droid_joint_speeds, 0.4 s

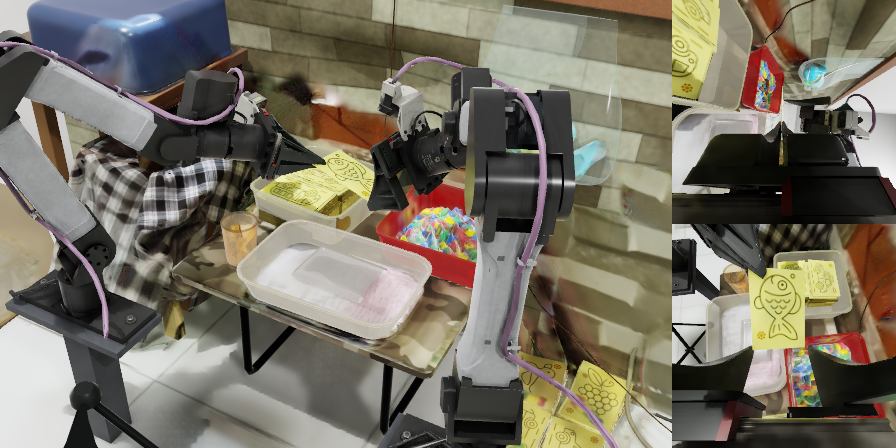R joints 25 93 66 -21 -46 -39, 316 -41 152, 12 85 -51, 99 -13 1, 87. L joints -27 69 28 25 10 -78, 304 81 176, 76 -59 -27, 11 -29 95, 1. Camera -569 -419 721, 74 39 -55, 48 -88 1

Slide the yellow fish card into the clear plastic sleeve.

[-0.03, 0.19, 0.21, -0.27, -0.17, -0.03, 0.00, 0.00, 0.00, 0.00, 0.00, 0.00, 0.00, 1.00]
